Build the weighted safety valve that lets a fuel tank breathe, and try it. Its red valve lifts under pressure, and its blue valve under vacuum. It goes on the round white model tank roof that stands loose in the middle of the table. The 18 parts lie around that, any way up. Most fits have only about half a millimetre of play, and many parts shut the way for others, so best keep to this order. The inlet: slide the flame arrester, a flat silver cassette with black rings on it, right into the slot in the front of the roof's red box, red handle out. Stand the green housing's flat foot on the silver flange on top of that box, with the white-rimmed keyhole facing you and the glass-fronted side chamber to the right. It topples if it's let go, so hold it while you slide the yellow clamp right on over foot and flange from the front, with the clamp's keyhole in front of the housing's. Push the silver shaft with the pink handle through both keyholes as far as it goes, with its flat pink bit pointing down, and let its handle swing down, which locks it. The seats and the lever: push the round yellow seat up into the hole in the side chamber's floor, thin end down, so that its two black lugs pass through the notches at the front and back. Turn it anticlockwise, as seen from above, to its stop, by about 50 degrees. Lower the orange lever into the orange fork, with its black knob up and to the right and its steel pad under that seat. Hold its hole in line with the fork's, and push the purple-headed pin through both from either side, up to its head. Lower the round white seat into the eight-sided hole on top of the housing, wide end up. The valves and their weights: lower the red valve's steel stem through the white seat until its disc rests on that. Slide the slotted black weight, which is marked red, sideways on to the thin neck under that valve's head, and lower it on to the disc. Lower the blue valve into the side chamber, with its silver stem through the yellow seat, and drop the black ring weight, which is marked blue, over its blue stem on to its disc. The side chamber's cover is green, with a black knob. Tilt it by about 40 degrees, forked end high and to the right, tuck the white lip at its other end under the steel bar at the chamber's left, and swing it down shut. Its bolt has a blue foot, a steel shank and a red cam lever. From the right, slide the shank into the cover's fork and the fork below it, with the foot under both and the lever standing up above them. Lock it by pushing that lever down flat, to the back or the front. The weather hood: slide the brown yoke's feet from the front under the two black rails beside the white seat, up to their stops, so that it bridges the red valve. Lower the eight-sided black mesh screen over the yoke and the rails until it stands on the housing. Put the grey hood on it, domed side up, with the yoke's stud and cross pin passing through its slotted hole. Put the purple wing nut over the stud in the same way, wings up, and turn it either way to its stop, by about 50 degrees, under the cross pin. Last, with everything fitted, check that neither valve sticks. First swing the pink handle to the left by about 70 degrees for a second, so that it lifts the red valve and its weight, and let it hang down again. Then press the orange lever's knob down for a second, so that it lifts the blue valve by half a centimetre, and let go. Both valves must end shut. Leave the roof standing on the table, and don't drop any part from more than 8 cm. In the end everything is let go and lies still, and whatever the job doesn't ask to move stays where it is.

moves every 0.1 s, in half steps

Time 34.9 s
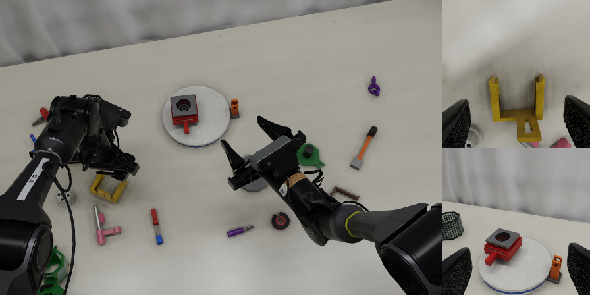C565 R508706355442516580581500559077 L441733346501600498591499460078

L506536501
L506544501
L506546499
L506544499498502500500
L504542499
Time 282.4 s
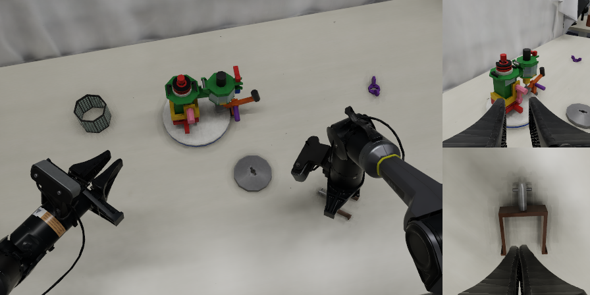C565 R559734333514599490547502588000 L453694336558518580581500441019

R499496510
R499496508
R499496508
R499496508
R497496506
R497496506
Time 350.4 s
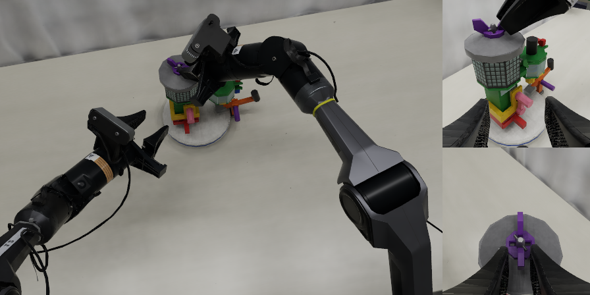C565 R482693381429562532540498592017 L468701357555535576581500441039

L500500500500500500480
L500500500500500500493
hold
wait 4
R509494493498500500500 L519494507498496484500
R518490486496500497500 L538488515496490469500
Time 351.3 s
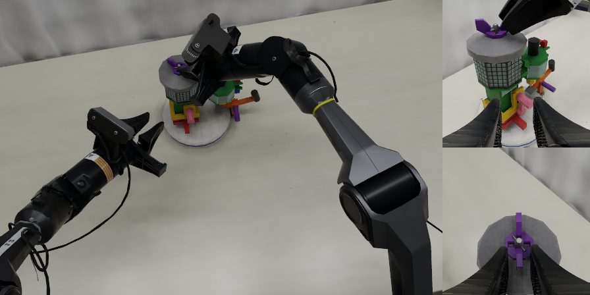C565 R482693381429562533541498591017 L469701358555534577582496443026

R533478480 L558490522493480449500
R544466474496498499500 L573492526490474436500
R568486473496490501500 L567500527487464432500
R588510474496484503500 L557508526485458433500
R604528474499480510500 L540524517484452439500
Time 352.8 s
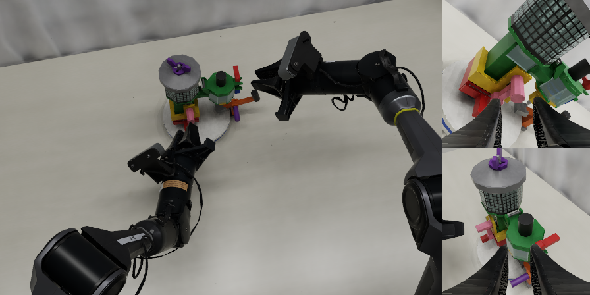C565 R515696377418549529532498595017 L481722363511525596569428510026

R496492483498494502500 L505496505
R498494486 L508496503
R499498492 L508496503
R501500496 L508498503
L506500501
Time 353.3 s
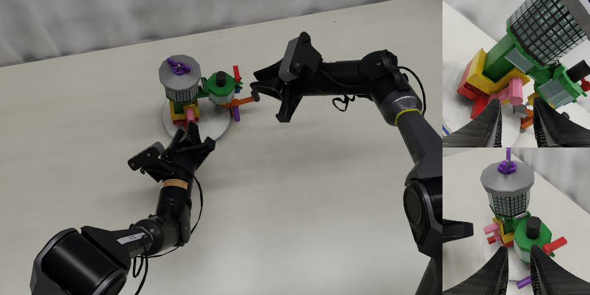C565 R514694375416548526530499596017 L481721363512524596569428510026

L504500501
hold
hold
hold
hold
L499504510500498502500
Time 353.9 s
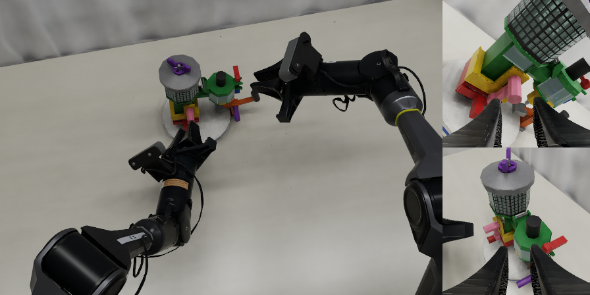C565 R514695375417549526529499596017 L482721364512524596569429509026

L497506520500496502500
L502510533
L502512543500500502500
L501510534
L499508522
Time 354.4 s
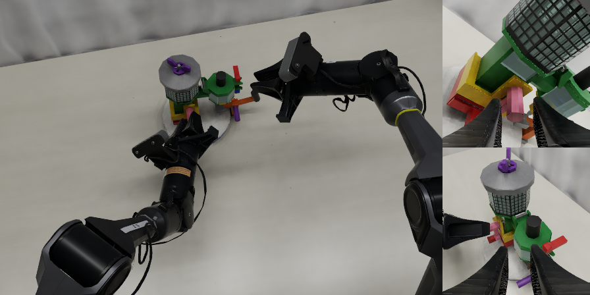C565 R514695375417549526530499596017 L482723370511524596570429509026

L501504510
L502502502
hold
hold
hold
L502500500500500500474
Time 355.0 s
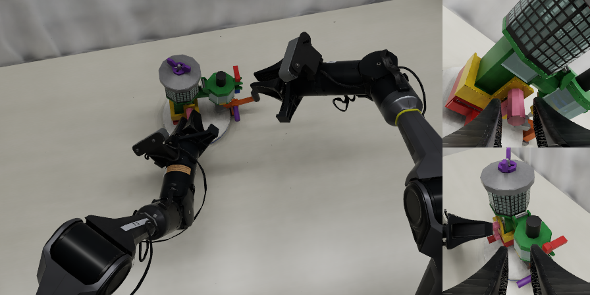C565 R514695375417549526530499596017 L482723371512524596570430509020

L500500500500500500474
L502500500500500500487
L500500500500500500487
L500500500500500500487
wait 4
L506496499499498510490
L511492495497498522490
L508492497492498541490
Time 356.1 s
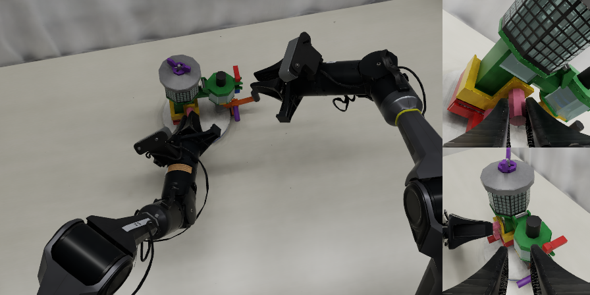C565 R514695375417549526530499596017 L482723371509526596576436510014

L504494497491498555490
L504498497489500565490
L504504497486500571490
L503500496488500573490
L503500496488498573490
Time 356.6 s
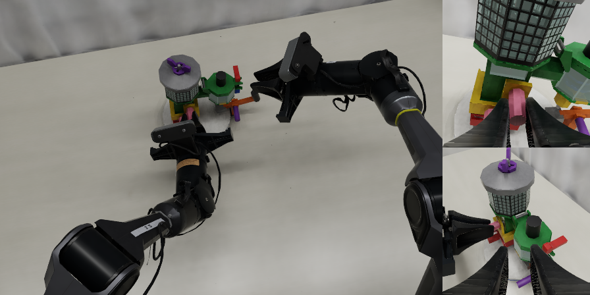C565 R514695375417549526530499596017 L482723371494534594597479514014

L503500496488498573490
L503500496488498573490
L503500494488498573490
L503500494488500573490
L503498494489500565490
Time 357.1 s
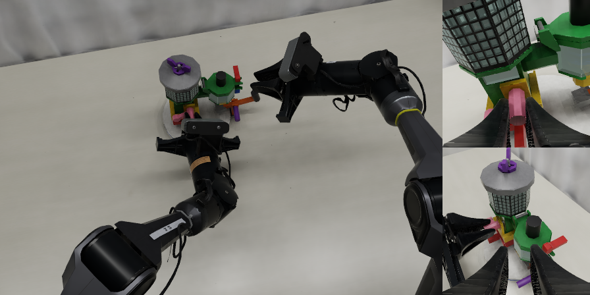C565 R514695375417549526530499596017 L483722371476534591594531514014

L503500494490500557490
L503498496494500542490
L502498498496500532490
L502498498498500518490
L502498498498500512490
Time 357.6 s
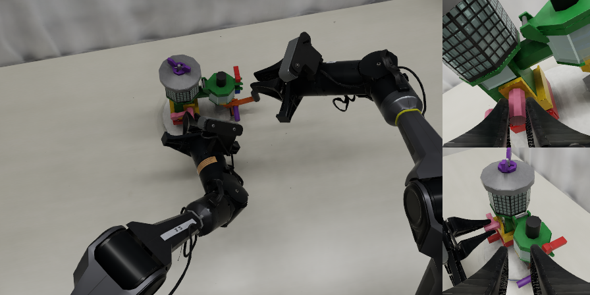C565 R514695375417549526530499596017 L483722371468531590585552512014

L502498498499502508490
L502498498499502506490
L502498498499502506490
L502498498499502506490
L502498498499502506490
hold
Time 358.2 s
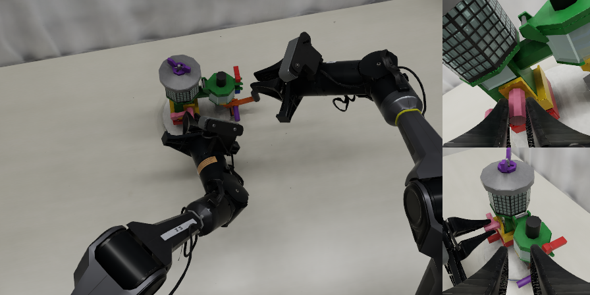C565 R514695375417549526530499596017 L483722371468531589584553512014

hold
hold
hold
hold
L498498502503500490490
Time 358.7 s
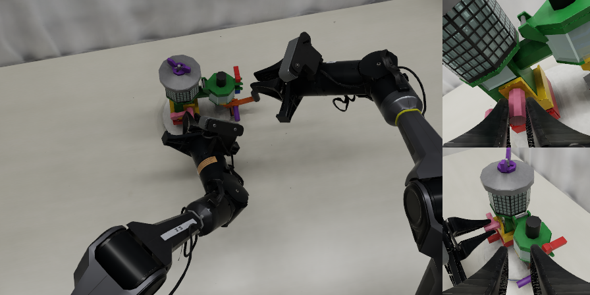C565 R514695375417549526530499596017 L483722371468531589584553512014

L496496503505500476490
L496496503508500455490
L496498503509502435490
L498498502511500419490
L500498502512500411490
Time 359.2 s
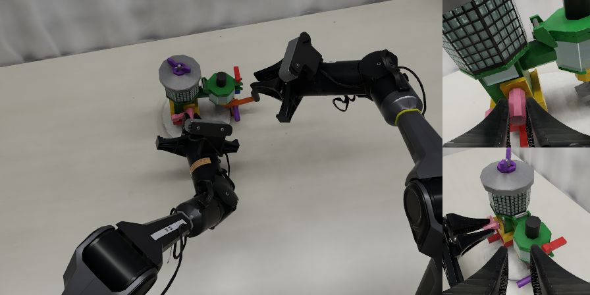C565 R514695375417549526530499596017 L482723371478533592595529512014

L502498502510498411490
L500498502510498411490
L499498504510498411490
L500498502508500408490
L499496504510500409490
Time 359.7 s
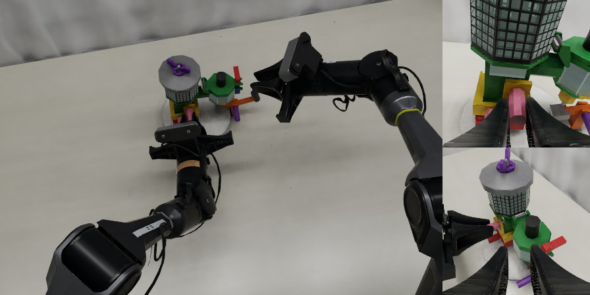C565 R514695375417549526530499596017 L482723371496532595597477512014

L497494504510500409490
L497498504507498418490
L497502504506498428490
L497500504503498444490
L499498504502498454490
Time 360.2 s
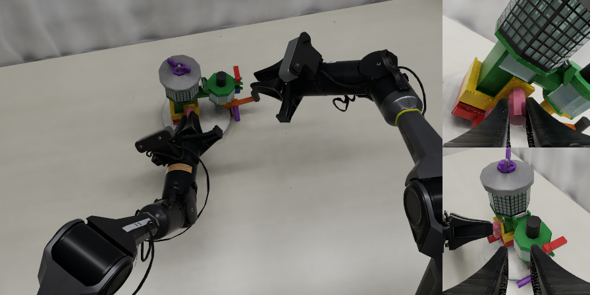C565 R514695375417549526530499596017 L482723371509526596578438509014

L497498504500496468490
L496498503499496478490
L495498505500496484490
L495498505500496486490
L495498505500498486490
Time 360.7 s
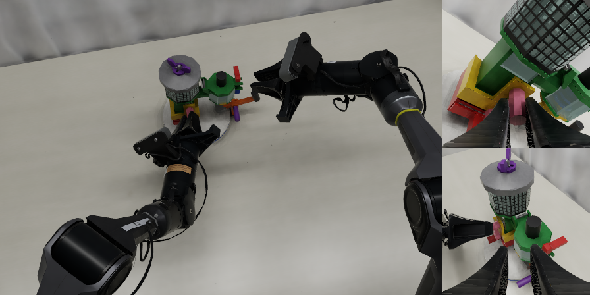C565 R514695375417549526530499596017 L482723371510525596574434509014

L495498505500498486490
L496498503500496486490
L495498505500496488490
L495498505500496488490
R500500500500500500483 L496498503500496488514
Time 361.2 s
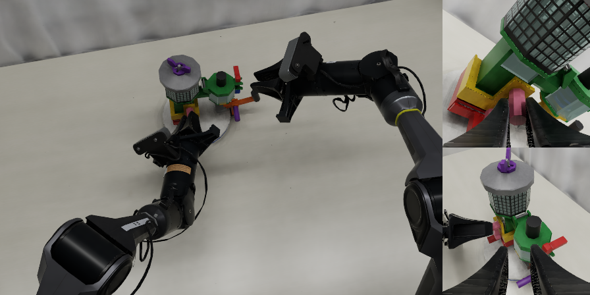C565 R514695375417549526530499596011 L482723371511525596574433509015

R500502500500500500483 L496498503500496488513
R500500500500500500495 L496498503499496490509
L494500503499496492500
L494500501
L496502501
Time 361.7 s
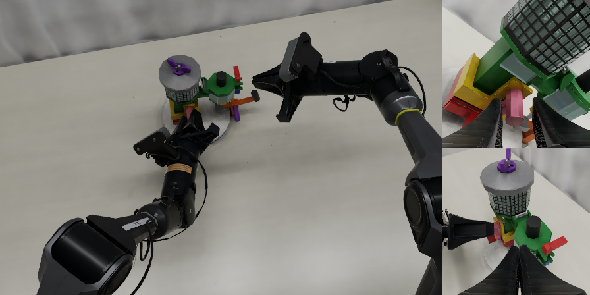C565 R514695375417549526530499596000 L482723372511524596571430509025

hold
hold
R499526506491508491500 L502496486499502504500
R496550512480516483500 L506492473501504510500
R505582525472534470500 L500488456503502510500
R509602536467548463500 L498480443503502508500
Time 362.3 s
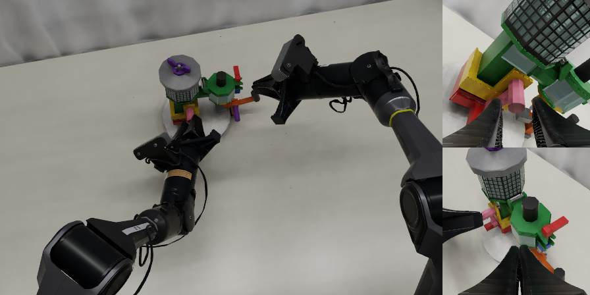C565 R515702376425560528539506592000 L483723367512525596573432509025

R516600549473556464500 L482462453509512523500
R519588553482560467500 L470450470515522540500
R515562556495556475500 L465442475523532558500
R510544560503554480500 L463438475527538566500
R501532555508542489500 L466446465529540570500
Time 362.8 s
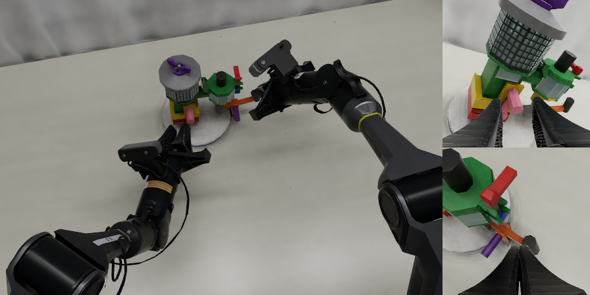C565 R518717384453577544571504570000 L477714361522520595590458488025

R494526548509530495500 L472452456529542570500
R489520537508516499500 L480464455524538562500
R488516529506508501500 L486472456521534551500
R491510521506504501500 L491482464515524536500
R494504515 L494488471511516526500
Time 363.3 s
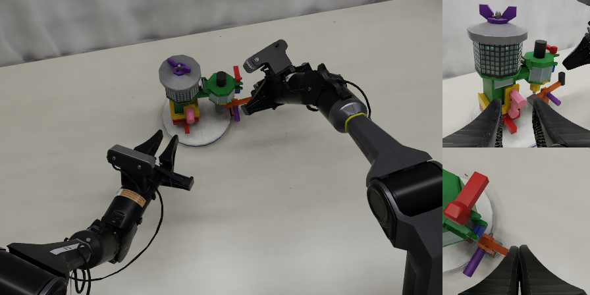C565 R518721388459577549578502562000 L474708353538518591592494462025

R494500513 L496490483508510515500
R492502511 L495492491505504509500
R492502511 L497492496
R492502511 L497492496
R495500509 L497494494
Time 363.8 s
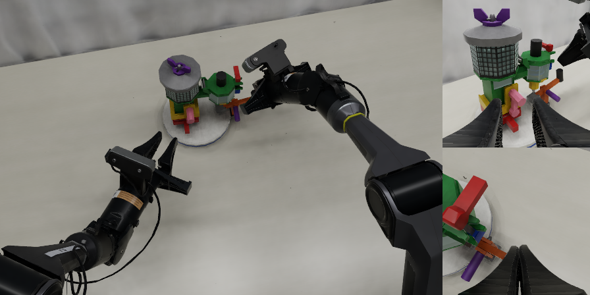C565 R517721389459576550578501562000 L474708352540518590592499460025

R497500506 L497494494
R499500504 L499496496
L498498498
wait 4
R499510496498500500500
R499522494
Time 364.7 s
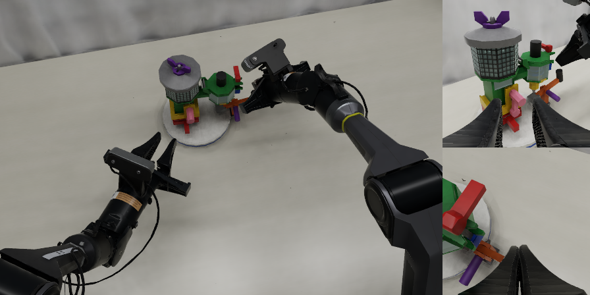C565 R517721390459576551578500562000 L473707351540518590592500460025

R499528494496498499500
R499532492
R499536492
R501536492
R501528492
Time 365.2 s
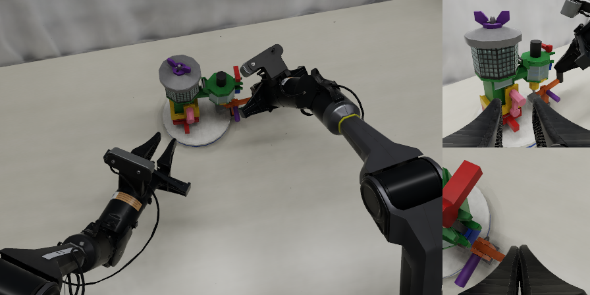C565 R516726390459576550578501563000 L473707351540518590592500460025

R501526492
R501526494
R501528494
R501524492
R501524492
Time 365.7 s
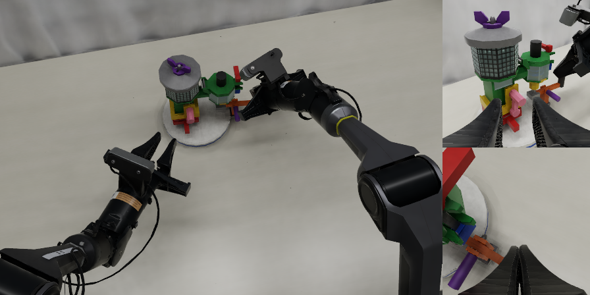C565 R516729390459576551578501563000 L473707351540518590592500460025

R501526494
R501526494
R501522492
R501518490
R501516490
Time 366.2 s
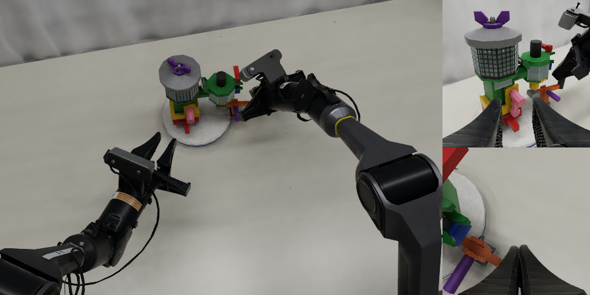C565 R516730391459575551578501562000 L473707351540518590592500460025

R502516488
R501516490
R501512492
R501508494
R501504496
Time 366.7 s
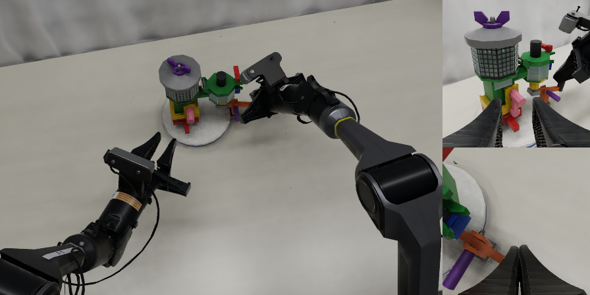C565 R516732390459576550578501562000 L473707351540518590592500460025

R501504496
hold
hold
hold
hold
R500480500
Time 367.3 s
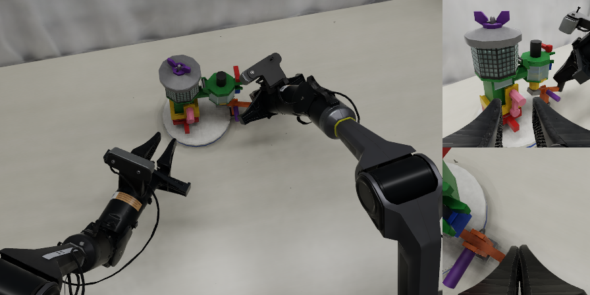C565 R516732389459576550578501563000 L473707351540518590592500460025

R502460502502500500500
R504450503
R503436506504502503500
R499434508506502503500
R499436510506502503500
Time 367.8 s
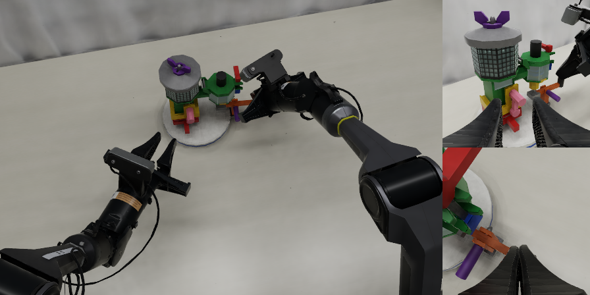C565 R517728388459578548578503562000 L473707351540518590592500460025

R499448510506500501500
R498456512508500501500
R498462512508500501500
R498464514508500503500
R498464514508502503500
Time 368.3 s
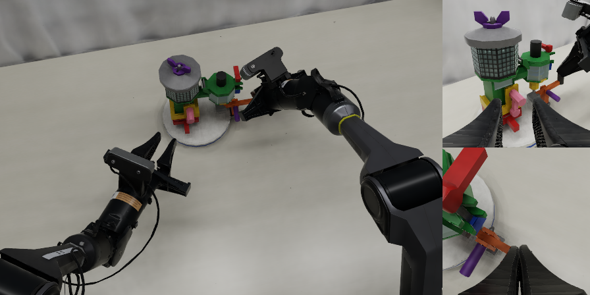C565 R516727388459578547578503563000 L473707351540518590592500460025

R498464514510502503500
R500468512508502501500
R501478508
R501488506
R500496502
